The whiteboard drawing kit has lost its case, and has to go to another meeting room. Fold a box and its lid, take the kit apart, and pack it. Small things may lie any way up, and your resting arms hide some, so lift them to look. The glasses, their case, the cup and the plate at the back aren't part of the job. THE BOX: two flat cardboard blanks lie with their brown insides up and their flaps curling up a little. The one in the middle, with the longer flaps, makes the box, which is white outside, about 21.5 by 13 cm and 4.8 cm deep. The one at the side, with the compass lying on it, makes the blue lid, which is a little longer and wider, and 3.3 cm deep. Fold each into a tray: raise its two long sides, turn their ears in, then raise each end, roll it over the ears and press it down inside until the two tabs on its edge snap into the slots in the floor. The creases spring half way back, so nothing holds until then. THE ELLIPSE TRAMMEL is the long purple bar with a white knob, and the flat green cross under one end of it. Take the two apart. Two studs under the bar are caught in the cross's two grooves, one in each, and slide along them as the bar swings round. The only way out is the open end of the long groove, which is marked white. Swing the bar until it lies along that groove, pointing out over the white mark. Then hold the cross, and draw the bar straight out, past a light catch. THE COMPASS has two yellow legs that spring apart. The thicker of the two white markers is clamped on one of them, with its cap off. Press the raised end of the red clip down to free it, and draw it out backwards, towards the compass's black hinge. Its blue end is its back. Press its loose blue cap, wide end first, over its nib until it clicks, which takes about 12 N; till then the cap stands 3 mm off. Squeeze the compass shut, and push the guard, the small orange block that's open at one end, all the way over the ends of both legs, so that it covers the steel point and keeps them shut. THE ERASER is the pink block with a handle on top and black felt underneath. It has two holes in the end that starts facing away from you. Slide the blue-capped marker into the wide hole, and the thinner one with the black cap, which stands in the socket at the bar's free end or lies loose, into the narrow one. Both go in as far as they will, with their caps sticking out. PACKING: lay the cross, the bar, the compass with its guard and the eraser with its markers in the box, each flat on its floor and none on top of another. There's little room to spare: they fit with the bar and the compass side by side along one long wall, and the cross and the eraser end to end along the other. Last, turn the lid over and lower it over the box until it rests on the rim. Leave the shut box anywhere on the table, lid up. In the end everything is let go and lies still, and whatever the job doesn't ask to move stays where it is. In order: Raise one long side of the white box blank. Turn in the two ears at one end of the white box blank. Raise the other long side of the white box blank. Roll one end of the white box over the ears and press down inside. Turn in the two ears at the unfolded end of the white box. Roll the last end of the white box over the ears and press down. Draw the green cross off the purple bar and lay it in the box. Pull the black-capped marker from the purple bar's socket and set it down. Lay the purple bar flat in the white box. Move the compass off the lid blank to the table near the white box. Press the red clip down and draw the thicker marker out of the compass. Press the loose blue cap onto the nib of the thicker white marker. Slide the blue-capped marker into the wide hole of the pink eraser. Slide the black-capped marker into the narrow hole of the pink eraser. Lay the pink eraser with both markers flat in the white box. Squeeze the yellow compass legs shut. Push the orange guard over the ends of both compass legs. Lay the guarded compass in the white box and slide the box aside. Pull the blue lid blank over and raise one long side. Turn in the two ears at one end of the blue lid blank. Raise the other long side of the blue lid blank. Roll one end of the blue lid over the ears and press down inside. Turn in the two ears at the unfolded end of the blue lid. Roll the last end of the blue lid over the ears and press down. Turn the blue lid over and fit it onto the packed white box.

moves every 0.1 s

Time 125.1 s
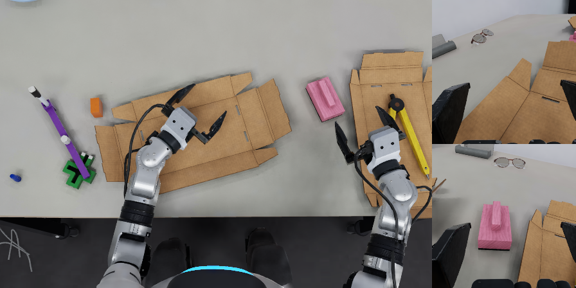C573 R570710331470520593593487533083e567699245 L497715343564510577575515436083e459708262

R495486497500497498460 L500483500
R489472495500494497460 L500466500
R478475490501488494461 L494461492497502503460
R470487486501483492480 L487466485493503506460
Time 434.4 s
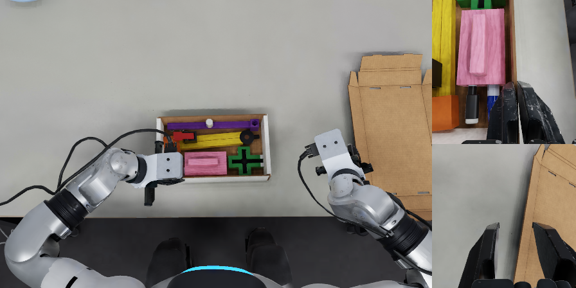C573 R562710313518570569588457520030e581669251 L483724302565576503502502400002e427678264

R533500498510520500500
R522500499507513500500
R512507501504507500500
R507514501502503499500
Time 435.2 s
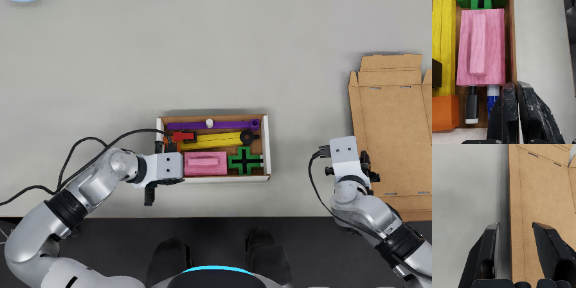C573 R569717313528564571590457503030e581674247 L483724302565576503502502400002e427678264

R503512497
R503511497500501499500
R502512498
R502512498
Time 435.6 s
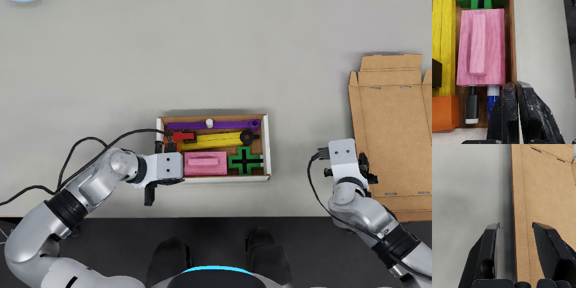C573 R570720313529564571590457502030e581676247 L483724302565576503502502400002e427678264

R502508498
R502505497
R501504497
R501504497
R502503496
R501503496
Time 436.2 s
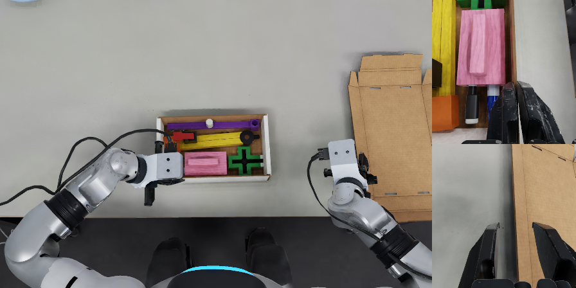C573 R570721313529564571590457501030e580676247 L483724302565576503502502400002e427678264

R501503497
R501502497
R501502497
R501502497
R501502497
R501502497
hold
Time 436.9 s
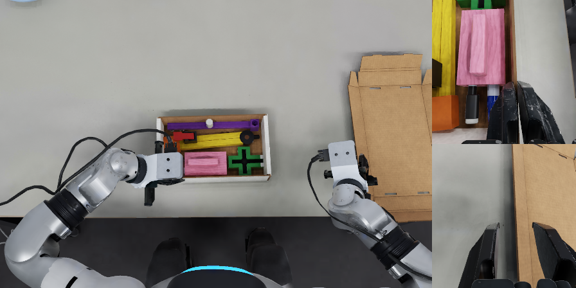C573 R570722312529564571590457502030e580676247 L483724302565576503502502400002e427678264

hold
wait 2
L498500500500499500499
L496500501500497500499
L493500502500494500499
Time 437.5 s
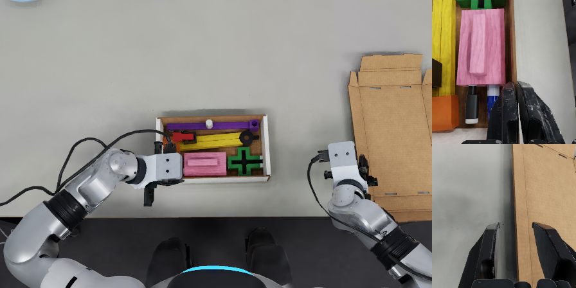C573 R570722312529564571590456502030e580676247 L482724301565576503503502400002e427678264

L490500503499491500499
L486500504499488500499
L484500505499486500499
L481500506499484500499
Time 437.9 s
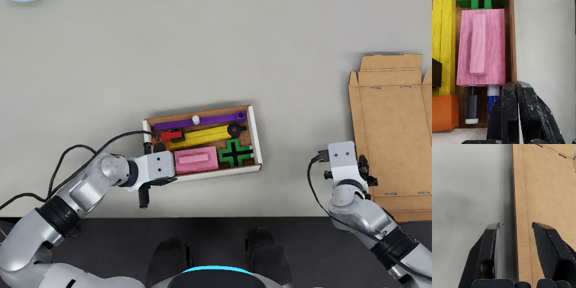C573 R570722312529564571590456502030e580676247 L478724302564576511516501401002e425677261

L479500507500482501499
L477500508500480501499
L476500508500479500499
L475500508499478500499
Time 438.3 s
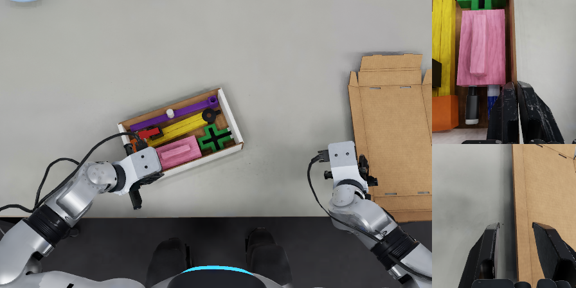C573 R570722312529564571590456502030e580676247 L471724305560576526538502407002e422674256

L474500508499478500499
L474500508499478501499
L474500508500478501499
L473500507500478501499
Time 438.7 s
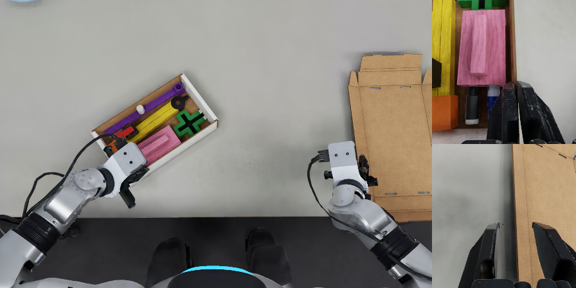C573 R570722312529564571590456502030e580676247 L463724307552576540560501420002e421671252

L472500507500478500499
L472500508500478500499
L472500508500478501499
L472500508499478501499
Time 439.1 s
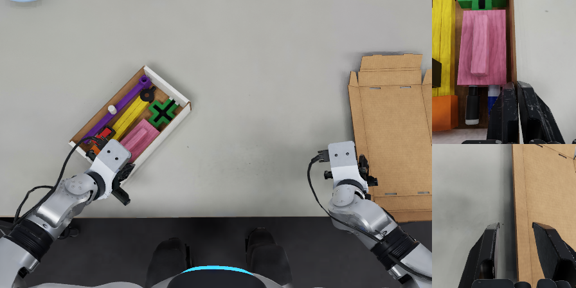C573 R570722312529564571590456502030e580676247 L455724309541576551578501437002e420668249

L471500508499478501499
L470500507499478501499
L469500506500478501499
L469500506500477501499
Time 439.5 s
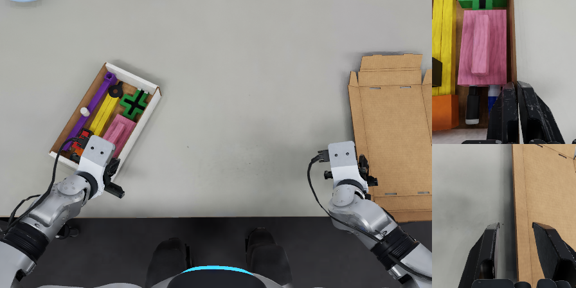C573 R570722312529564571590456502030e580676247 L448724311529576558589500455002e420667248

L469500507500477501499e500503496
L470499507500478501499e500505497
L469499507500478502499
L469499506499478502499
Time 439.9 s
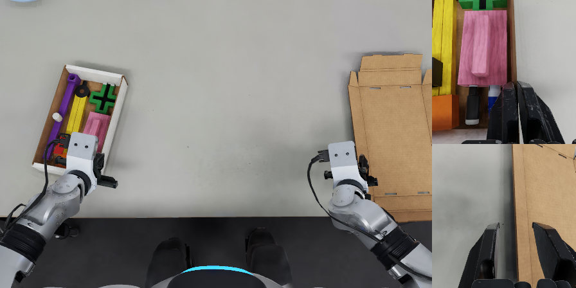C573 R570722312529564571590456502030e580676247 L439724314511575565598500482002e420669247

L471500505499479501499
L478501502499485501499
L480501501499487502499
L481500502499488502499
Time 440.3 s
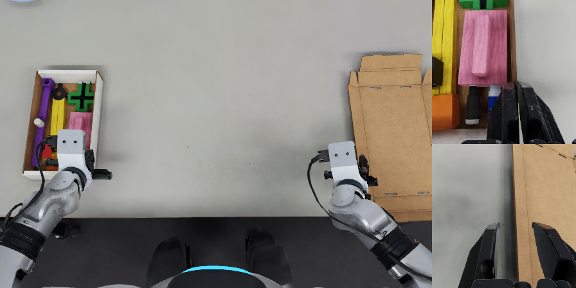C573 R570722312529564571590456502030e580676247 L433724316500576565600500500002e420670248

L481501502499488502499
L485501500499491502499
L487501500499493502499e501509499
L486500500499492501499e501511499
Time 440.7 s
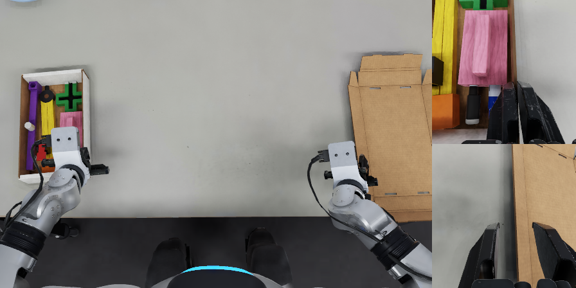C573 R570722312529564571590456502030e580676247 L431724317494576565600499510002e420672248

L485500500499492502499
L485500499498493503499
L487500499498494502499
L488500499499494502499
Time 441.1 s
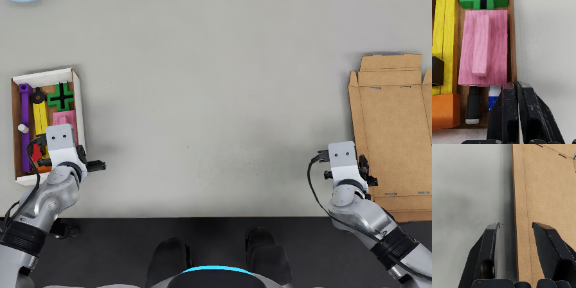C573 R570722312529564571590456502030e580676247 L428723318489576564599500517002e420675248

L490501498499495502499e501507499
L492501498499497502499e501506499
L493501498
L493501497498499502499
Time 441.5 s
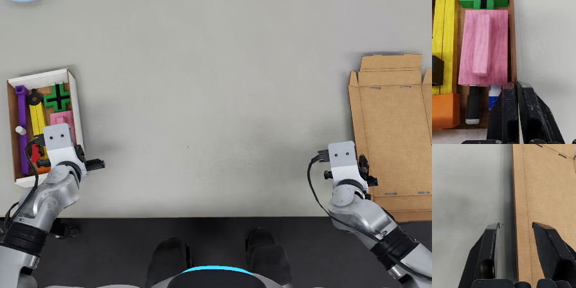C573 R570722312529564571590456502030e580676247 L427724318488576564598499520002e421676248

L493501498
L494501497
L494501497
L494501497
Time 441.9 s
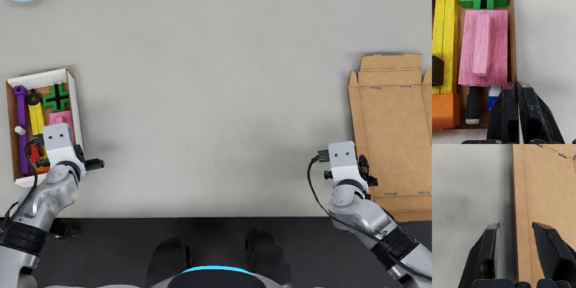C573 R570722312529564571590456502030e580677247 L427723318488576564598499520002e421676248

L494501497
L494501498
L494501497
L494501497
L495501497
L494501497
L494501497
L494502497
L494501497
L494501497
L495501497
L494501497
L494501497
L494501497
L494501497
L494501497
L494501497
R504507500500500493491 L492501497
R509513500501500486491 L490501497
R512517499500499484495 L490501497
R513516499500499485500 L489501496
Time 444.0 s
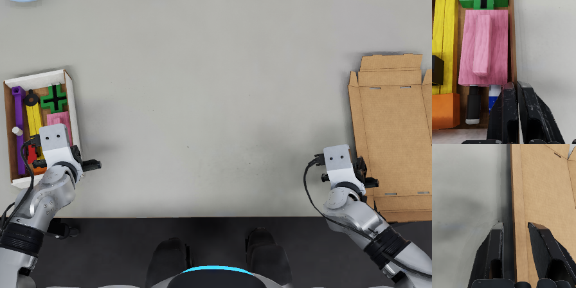C573 R573726312537559571584445502022e579680248 L425724317488576563598499520002e420676247

R511513500500499490500 L489501497e500505496
R509511500500499495500 L488501497e501506496
R508510501 L491500498
R507510500 L494500498
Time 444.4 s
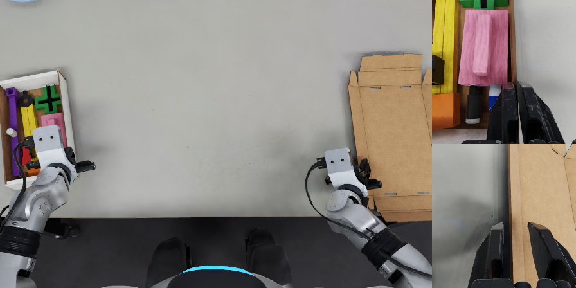C573 R577729312541557572580440503022e579681247 L422724317487576563598500520002e420677247

R505507500 L497501499
R501505500 L498501499
R500502500500500500487 L498501499500500501519
R499501499500500500487 L498501499500500501519
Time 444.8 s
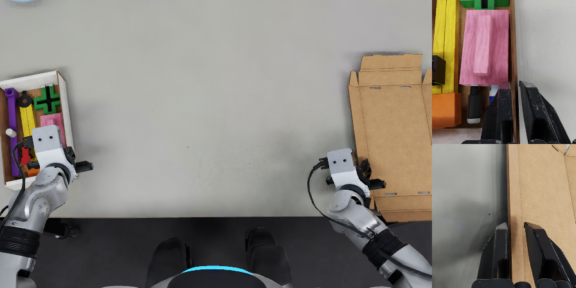C573 R578730312541557572580440502012e579681247 L422724317486576563598500521013e420677246

R498499499500500500485 L498501499500500501512
R498497499499500500492 Le502508499
R498499499499500501495 L499489499e501504499
R497501499 L499479498
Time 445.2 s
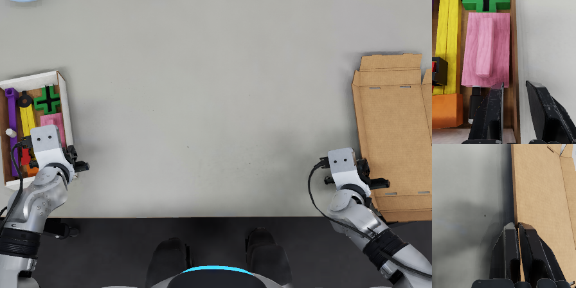C573 R578729312542556572579439501003e579681247 L421722317485576564598501521020e421678246

R497502499 L500481498
R498501499498499506500 L502484498
R499501499498499510498 L502485498
R499501499498499511498 L501484499e500501503
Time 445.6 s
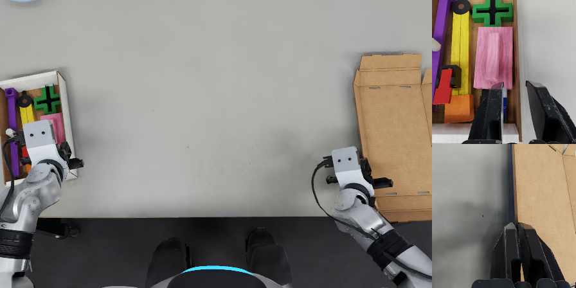C573 R578728312538559572583444502003e580679246 L421715317485576564598502521020e420675246

R498501499499499510498 L502487499e501506504
R499500499499500514498 L501493499
R501498499498500518498 L499497498
R502498500498500520498
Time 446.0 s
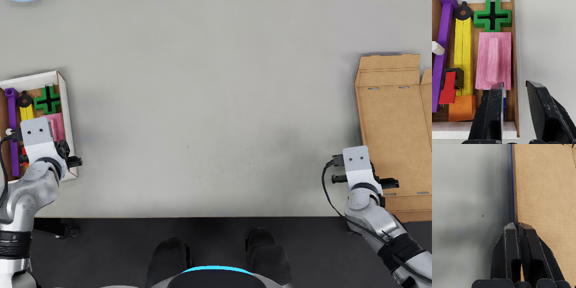C573 R579727312527565571591458503003e581675244 L421712317485576564598502521020e420677247

R502498501498500521498
R502499501499500521498 Le503511504
R503499501499500521498 Le503512504
R503499501499501521498
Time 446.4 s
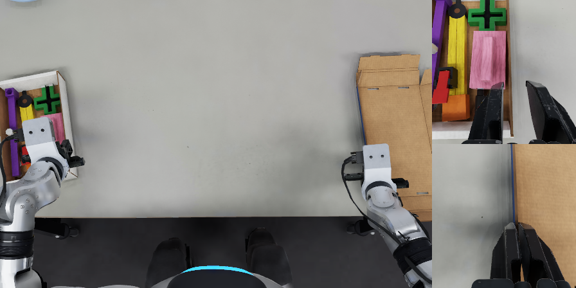C573 R580727312511570571598481504002e582671241 L422712317487576564598500520020e421679248

R503499501499501521498 L496500499
R502499501499501514498 L499501499
R501500500500501507498
hold
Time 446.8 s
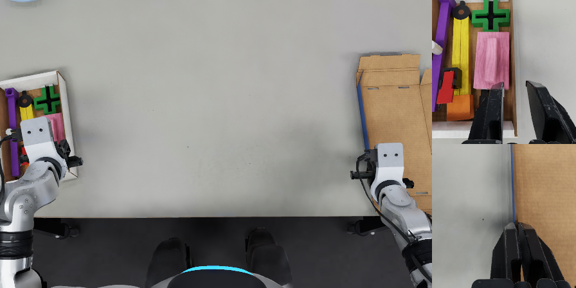C573 R581726312502571571600495503002e582670241 L422712317486576564598501521020e421679248

L500502499
L500502499
hold
hold
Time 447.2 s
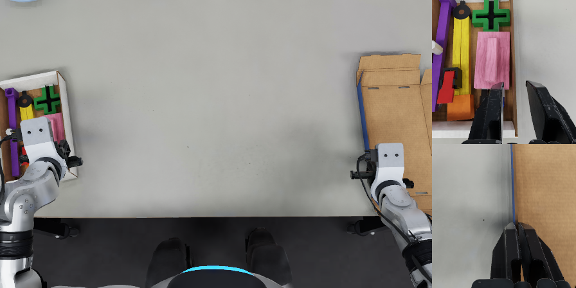C573 R581726312501571571600496503002e582670241 L422712317486576563598501521020e421679248

hold
hold
hold
hold
R492500499499491500498 L509501495498508501480
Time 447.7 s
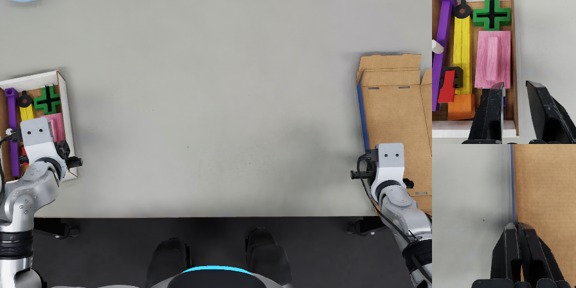C573 R580726312500571571600497504002e582670241 L422713316486576563598501520013e421679247

R482501498499483500498 L518501489497515502480
R477501497500478499498 L525500486497520503493
R475500497500477498498 L526497487498521503500
R473501497500476499498 L526496487498522503500
